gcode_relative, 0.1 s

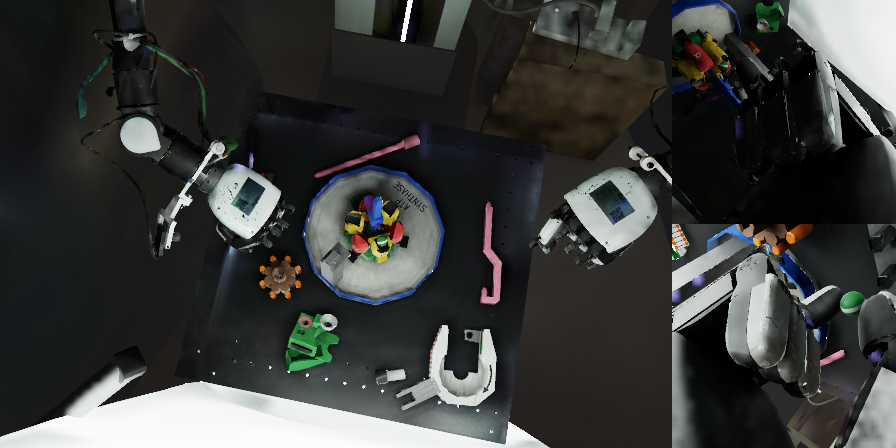R 468 -172 58, -13 11 -98, -35 -94 -6, 13, tips 20 90 71, 20 52 75, 16 74 8, 35 72 0, 52 73 -14. L 425 283 204, -14 -43 -89, 77 -61 17, 65, tips 32 -114 71, 29 -24 74, 20 -72 11, 36 -69 -3, 50 -67 -14. Camera 735 22 1182, -25 -5 -97, -22 98 0

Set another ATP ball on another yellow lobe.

T1 G91 G1 X0.2 Y1.6 Z1.6 A0.4 B-0.1 C0.0 S0.0
T2 G91 G1 X0.0 Y0.0 Z0.0 A0.0 B0.0 C0.0 S70.1
